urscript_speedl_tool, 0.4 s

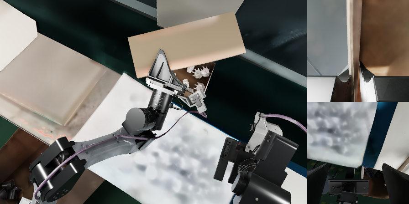R 215 725 145, 17 86 48, 95 -1 -32, 87. L 26 658 446, 33 -52 79, 28 85 44, 6. Camera 1050, 0 91 42, 100 0 0

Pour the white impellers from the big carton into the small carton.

speedl(in_tool([0.000, 0.000, 0.000, 0.00, 0.00, 0.00]), a=5) # right
rq_move(0) # right
speedl(in_tool([-0.068, -0.130, 0.074, 0.02, -0.27, -0.27]), a=5) # left
rq_move(255) # left
